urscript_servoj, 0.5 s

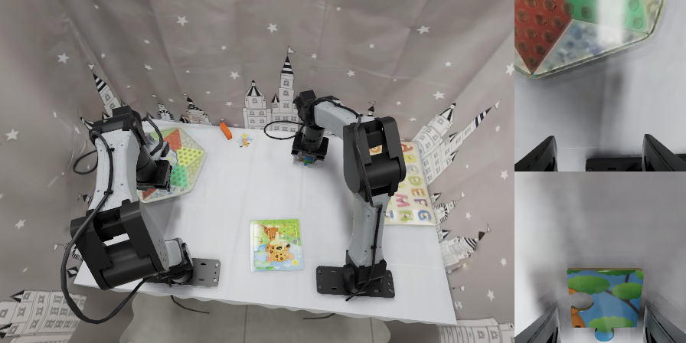R joints 18 121 86 -55 0 29, 374 -110 13, 0 0 -100, -19 -98 0, 54. L joints 21 76 61 -76 0 21, 189 306 131, -2 0 -100, 0 -100 0, 55. Camera -120 20 827, 47 3 -88, 6 -100 0
servoj([0.3089, 2.1197, 1.5049, -0.9564, 0.0004, 0.5052]) # right
rq_move(114) # right
servoj([0.3741, 1.3196, 1.0695, -1.3349, -0.0052, 0.3746]) # left
rq_move(112) # left

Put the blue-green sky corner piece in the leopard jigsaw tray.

servoj([0.3064, 2.1159, 1.5107, -0.9718, -0.0021, 0.5045]) # right
rq_move(164) # right
rq_move(113) # left
